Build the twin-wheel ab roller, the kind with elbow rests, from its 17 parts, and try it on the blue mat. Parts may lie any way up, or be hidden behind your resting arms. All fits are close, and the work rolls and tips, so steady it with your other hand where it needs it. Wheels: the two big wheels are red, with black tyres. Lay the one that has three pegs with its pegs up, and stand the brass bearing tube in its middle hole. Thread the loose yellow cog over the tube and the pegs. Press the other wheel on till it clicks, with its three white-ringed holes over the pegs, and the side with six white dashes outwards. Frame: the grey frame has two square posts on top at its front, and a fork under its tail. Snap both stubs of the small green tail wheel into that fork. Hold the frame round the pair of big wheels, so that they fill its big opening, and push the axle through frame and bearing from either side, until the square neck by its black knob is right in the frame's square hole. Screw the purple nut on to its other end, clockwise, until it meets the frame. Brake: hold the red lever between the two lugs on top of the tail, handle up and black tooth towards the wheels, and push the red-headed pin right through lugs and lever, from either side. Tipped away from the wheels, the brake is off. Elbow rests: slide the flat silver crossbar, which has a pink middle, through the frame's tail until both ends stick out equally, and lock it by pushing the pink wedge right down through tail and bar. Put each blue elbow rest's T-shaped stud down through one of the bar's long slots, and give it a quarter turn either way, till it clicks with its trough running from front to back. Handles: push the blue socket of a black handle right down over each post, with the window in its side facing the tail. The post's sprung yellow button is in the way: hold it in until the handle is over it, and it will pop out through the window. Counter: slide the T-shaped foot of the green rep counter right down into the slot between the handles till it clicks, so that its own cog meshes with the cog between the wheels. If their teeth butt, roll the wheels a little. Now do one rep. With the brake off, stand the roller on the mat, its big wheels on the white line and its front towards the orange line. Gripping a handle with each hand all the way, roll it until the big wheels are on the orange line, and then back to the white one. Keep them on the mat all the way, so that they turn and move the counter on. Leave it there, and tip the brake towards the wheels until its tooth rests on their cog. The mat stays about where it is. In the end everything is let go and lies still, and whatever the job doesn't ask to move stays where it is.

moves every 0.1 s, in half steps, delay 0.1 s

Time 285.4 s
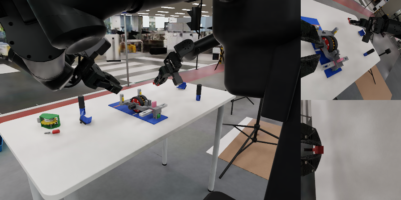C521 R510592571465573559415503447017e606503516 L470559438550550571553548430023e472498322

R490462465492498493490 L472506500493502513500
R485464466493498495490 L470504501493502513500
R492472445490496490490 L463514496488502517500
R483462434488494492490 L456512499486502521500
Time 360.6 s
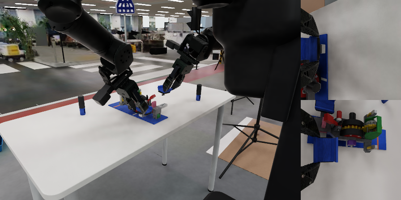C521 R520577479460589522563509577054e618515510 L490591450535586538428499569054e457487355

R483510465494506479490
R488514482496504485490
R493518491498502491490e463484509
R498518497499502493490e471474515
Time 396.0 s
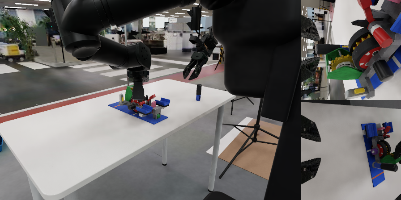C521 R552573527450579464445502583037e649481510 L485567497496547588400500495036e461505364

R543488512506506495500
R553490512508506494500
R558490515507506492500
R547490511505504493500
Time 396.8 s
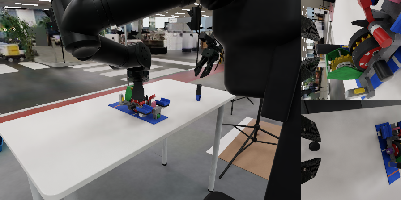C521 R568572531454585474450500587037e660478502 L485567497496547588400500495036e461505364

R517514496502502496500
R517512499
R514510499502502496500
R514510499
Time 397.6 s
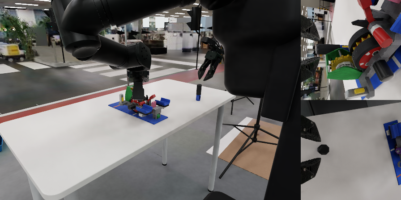C521 R573576531457587478452499588037e662478500 L485567497496547588400500495036e461505364

hold
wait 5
R495516497
R489528496
R488530492
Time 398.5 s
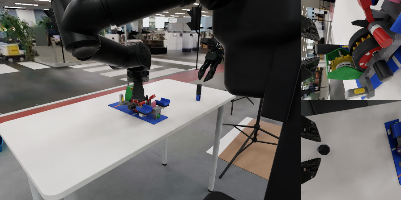C521 R573578531457587478453498588037e662478501 L485567497496547588400500495036e461505364

R491518495
R491514495
R489514496
R491514495
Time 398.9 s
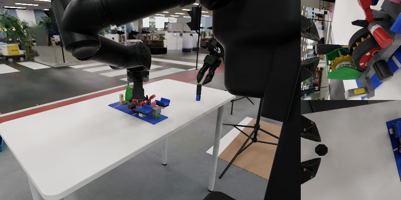C521 R571582530457587478453499588037e660479503 L485567497496547588400500495036e461505364

R492512496
R492512496
R491514495
R493510495
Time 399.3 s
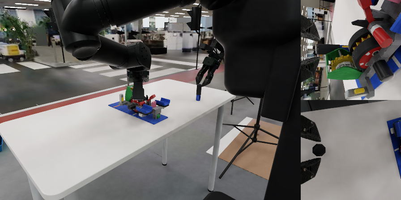C521 R570584529457587478453499588037e658480504 L485567497496547588400500495036e461505364

R496504498500500500463
R497500500500500500463
R497500500498500501472
R497500500498500501475
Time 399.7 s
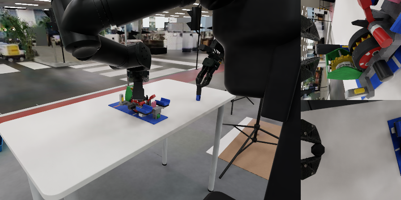C521 R569585529457587478453499588027e658480504 L485567497496547588400500495036e461505364

R499500498500500500474
R499500498500500500474
hold
hold
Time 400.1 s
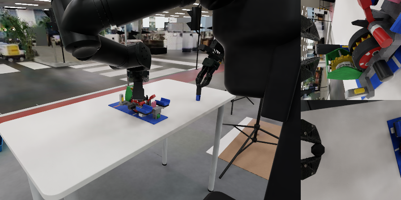C521 R569585529457587478453499588027e658480504 L485567497496547588400500495036e461504363

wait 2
R497470500 L482500484499506493500
R497440500 L464500467499510486500
R491420505501498502490 L440500461496510485500
R484420502501496502490 L446498464496510485500
R475422497502496503490 L444496465498510484500
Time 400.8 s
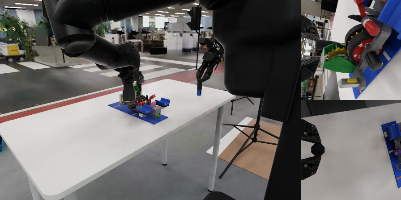C521 R569575528458588476452501588027e660478502 L480568491509549587401511504036e460501356

R469424494502496503490 L447498463498512484500
R480450498 L459498477498506491500
R473452496502496503490 L460498478497504492500
R466446486501496502490 L464498470496510485500
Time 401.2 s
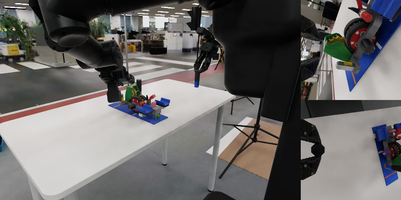C521 R565563526458587475450500586027e661477501 L472568484520549585403521511036e460498351

R453434483501494502490 L444500462496510485500
R468456489 L459500477497506492500
R459466487502496503490 L479500493490486475500
R447470478501496502490 L497496502483470450500
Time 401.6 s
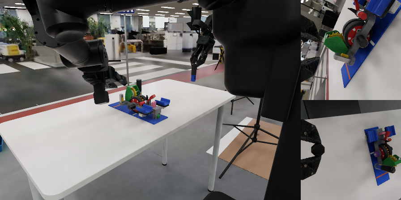C521 R558554523459587474448500585027e658476504 L465568478529550582406533513036e460496350

R434462471501492502490 L498498504481466444500
R455474482501494502490 L498500501488478466500
R452480482502494503490 L498502501487478464500
R443484476 L500502500482470448500
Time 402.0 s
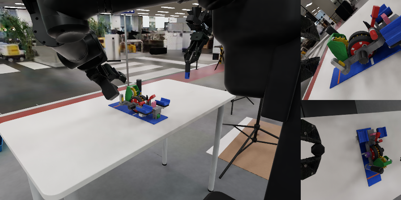C521 R549549519459587473445500584027e652476509 L465568479529549582422562490036e460496351

R429478469501494502490 L497502502481466444500e505520503
R454484481501494502490 L497502500488480466500e506518501
R452488482501494502490 L500502500487480464500
R444490478 L498502501480470449500
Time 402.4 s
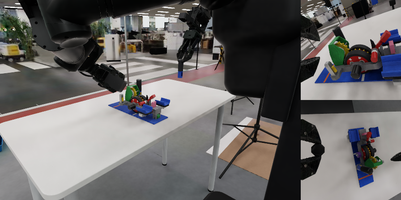C521 R538547514460587471443500582027e643476514 L465568478529549582451581469036e460499351

R428486468501494502490e433516528 L498502501481466444500
R452490482e455516518 L498504501488478466500
R453496476500494500490 L499506498487478464500
R444498475 L498502501482468448500
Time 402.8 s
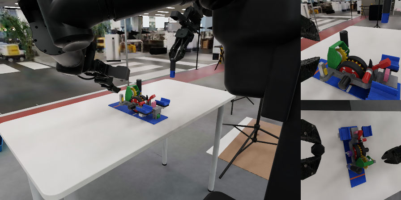C521 R528546509460587471440500580027e633478518 L465567479530549582487587452036e461500351

R427492466501494502490 L497506500478466443500
R452492482 L500506497485480466500
R454494481498496501490 L500504497487478464500
R441496478500496500490 L500502500483468450500
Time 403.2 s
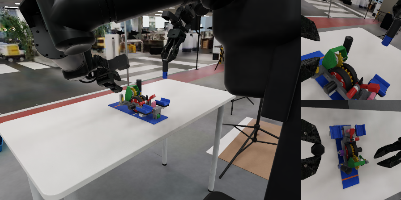C521 R517546504462587470438500579027e622479520 L465567479530549582526578443036e461502350

R428496468501494502490 L502504499480466442500
R453494479 L503504498487480464500
R454494481498496501490e453514499 L502502499487480467500e507512489
R441496478500496500490e439516497 L502502499481470451500e507512489
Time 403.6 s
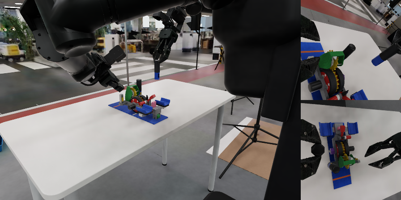C521 R506546500462587468436500577027e610480521 L465568479530549582561557444036e462503348

R430498464498494501490 L504498499481466441500
R454498475 L502502499487478464500
R454498481501496502490 L482508484493500482500
R441498478 L464514467495512484500
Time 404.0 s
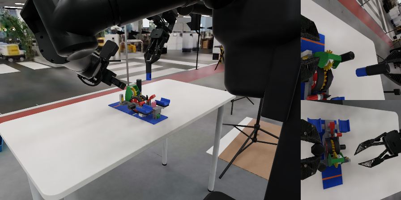C521 R496546495463587467434501575027e599482520 L465568478532549581583528451036e463504347

R430496466500494500490 L442522459492510483500
R455496479 L463514476495504491500
R454496481 L474528487495506491500
R441498478501496502490 L486546488495512484500
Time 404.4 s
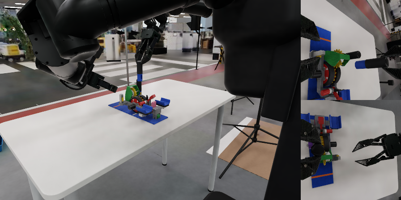C521 R485545490464587466432501573027e587482518 L458571472542548576581518444036e463506350

R430496466501494502490 L474560487492512483500
R455498479 L481542489494506489500
R457506481500496500490 L501534514495504491500
R448516480500496500490 L522536528494510487500
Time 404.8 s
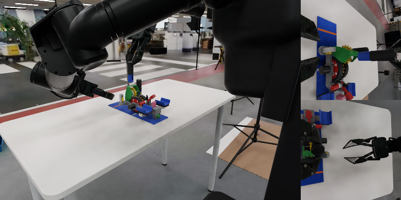C521 R475546485465587465430500571027e577482514 L456579470553547571577508437036e465512361

R445518472500494500490 L530538535494510487500
R463514479 L516528523495506491500
R483522491e482520487 L506514511
R492530496 L499504506
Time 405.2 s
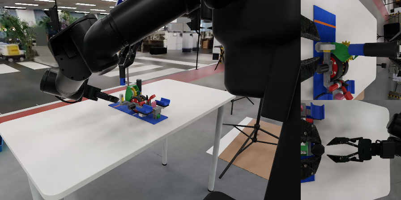C521 R466549481466587464428500569027e569483509 L460585474561545565573500432036e468517373

R496530495
R496522498500498500490
R496518501
R497516500
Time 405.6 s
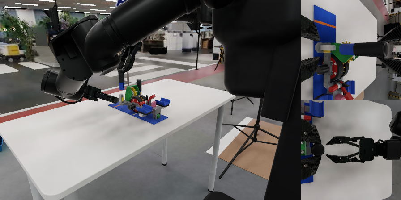C521 R465554480466587464427500569027e568487508 L460585475561545565573499432036e468517374

R497516500
R497516500
R497516500
R499510498
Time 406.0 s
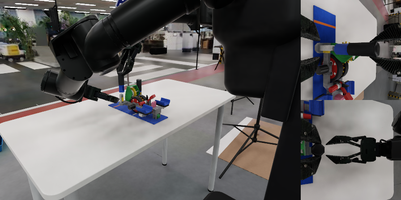C521 R464557480466587464427501568027e567488507 L460585475561545565573500432036e468517374

R500504500
hold
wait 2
L506504511
L512508518
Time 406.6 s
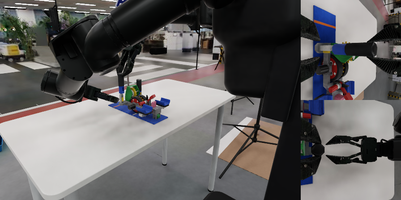C521 R464558480466587464427500568027e567489507 L460585475561545565573499432036e469517375

L511506517503500500500
L509508511
L509510508
L512508511
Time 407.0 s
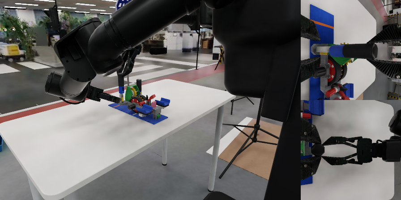C521 R464558480466587464427500568027e567489507 L462586478561544566574500432036e470519377

L510508510
L510508510
L511508507
L508508504
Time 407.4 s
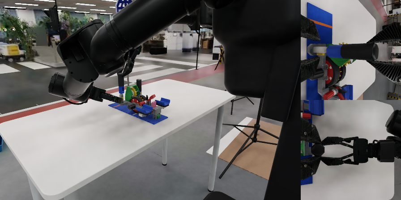C521 R464558480466587464427500568027e567489507 L464587481561544566574500432036e471519379

L506506501498502501463
L503504500498502501463
L502500499500500500473
L500500500500500500487
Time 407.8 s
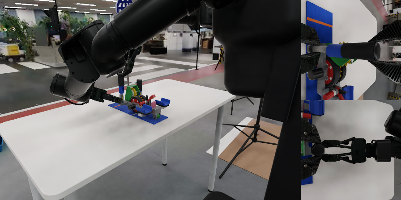C521 R464558480466587464427500568027e567489507 L465588481561544566574500432014e471520380

L502500499500500500486
L502500499500502500486
hold
hold
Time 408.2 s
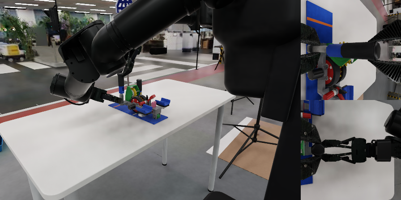C521 R464558480466587464427500568027e567489507 L465588481561544566573500432014e471520380

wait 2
R498498501
R496498501502502503490
R496500501
R500502497
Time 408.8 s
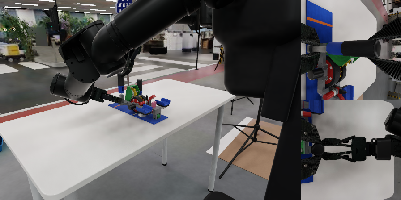C521 R464558480465587465428499569027e567489507 L465588481561544566573500432014e471520380

R502508499
R500512500
R500514500
R500516500
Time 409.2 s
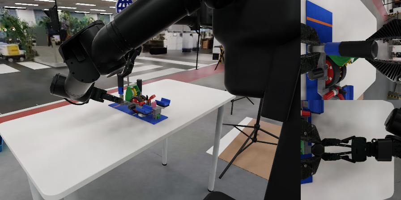C521 R464559480465587465428498569027e568490507 L465588481561544566573500432014e471520380

R500512500
R500506500
hold
hold
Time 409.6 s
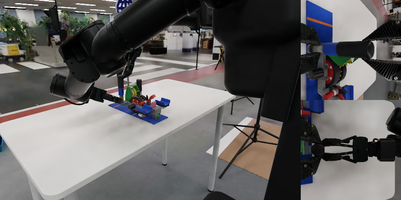C521 R464561480465587465428499569027e568491507 L465588481561544566573500432014e471520380

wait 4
R500508500
R500510500
R501510502
R500510503
R500512503
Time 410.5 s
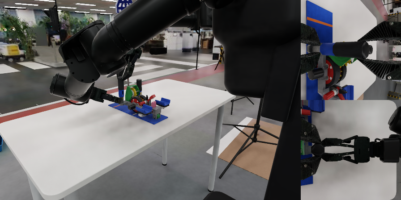C521 R464563480465587465428499569027e568492507 L465588481561544566573500432014e471520380

R501512502
R501506502
hold
hold
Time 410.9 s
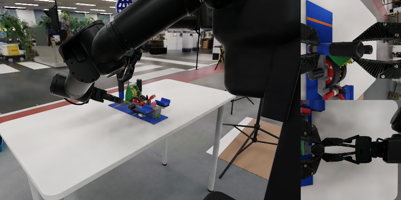C521 R464565480465587465428499569027e568493507 L465588481561544566573500432014e471520380

hold
L498500501500498500524
L498500501500498500524
L497500500500500500521
L496502498500498500510
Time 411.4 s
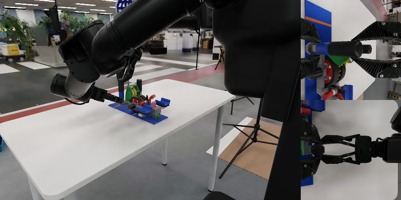C521 R464565480465587465428498569027e568493507 L465588481561544566573500432031e471520380

hold
hold
hold
hold
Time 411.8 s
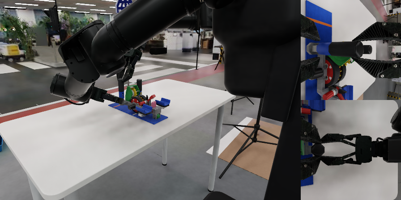C521 R464565480465587465428499569027e568493507 L465588481561544566573500432037e471520380

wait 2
L500506500
L501512502
L504516502500502500500
L504514502
L502514503
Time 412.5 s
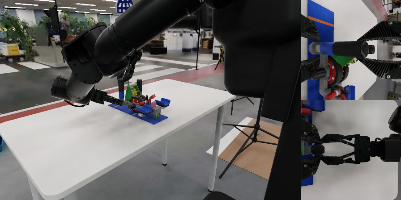C521 R464565480465587465428499569027e568493507 L465591481561544566573500432037e473521382

L502510503e518508532
L502506503500502500462e514506524
L501502502500502500462e509504518
L501498502502500499472
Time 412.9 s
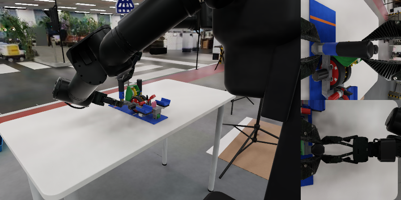C521 R464565480465587465428499569027e568493507 L465592481561544565573500432028e475522386

L501498502502500499473
L501498502500502500473
L501498502500502500473
hold
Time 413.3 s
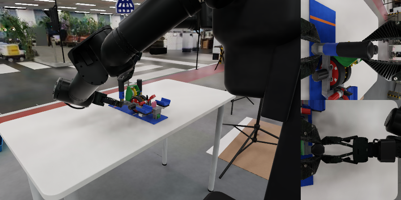C521 R464565480465587465428499569027e568492507 L465593481562544565573500431028e476522387

hold
hold
hold
hold
hold
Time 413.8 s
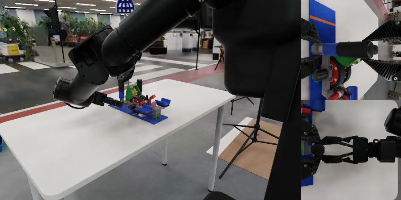C521 R464565480465587465428499569027e568492507 L465593481562544565573500431028e476522387

hold
R498502501
R500502503500502497490
R500506503
R498508501
R501512502
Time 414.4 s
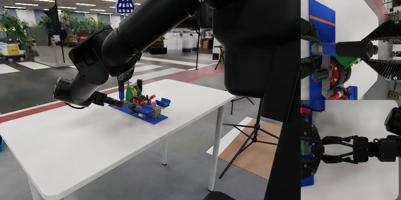C521 R464565481466587465428500569027e567492506 L465593481562544565573500431028e476522387

R501514502
R501516502
R501516502
R501516502
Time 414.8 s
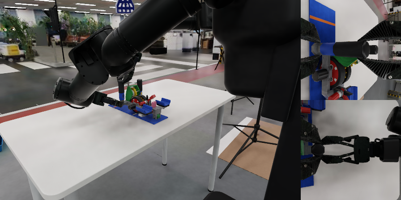C521 R464567481466587465428500569027e567493506 L465592481562544565572500431028e476522387

R500516503
R500516503
R501516502
R501514502
